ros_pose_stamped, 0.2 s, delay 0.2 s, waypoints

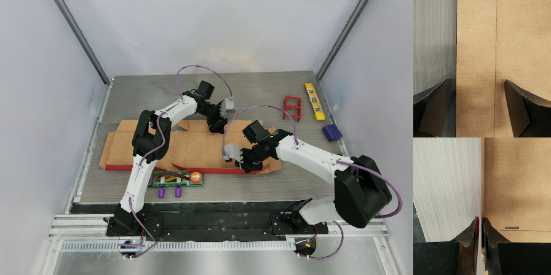R 201 -126 54, -1 42 -91, 100 -3 -3, 2. L 433 -44 27, -3 -75 -66, -100 2 3, 70. Camera -112 24 853, 50 1 -87, -1 -100 -2
right_pose: {position: {x: 0.2009, y: -0.1256, z: 0.0537}, orientation: {x: -0.703, y: -0.678, z: -0.145, w: 0.158}}
right_gripper: {position: 0.0024}
left_pose: {position: {x: 0.4327, y: -0.0441, z: 0.0272}, orientation: {x: 0.641, y: -0.646, z: 0.280, w: 0.304}}
left_gripper: {position: 0.0696}

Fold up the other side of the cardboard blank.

right_pose: {position: {x: 0.2008, y: -0.1245, z: 0.0510}, orientation: {x: -0.704, y: -0.678, z: -0.138, w: 0.163}}
right_gripper: {position: 0.0000}
left_pose: {position: {x: 0.4239, y: -0.0426, z: 0.0354}, orientation: {x: 0.642, y: -0.645, z: 0.285, w: 0.300}}
left_gripper: {position: 0.0411}
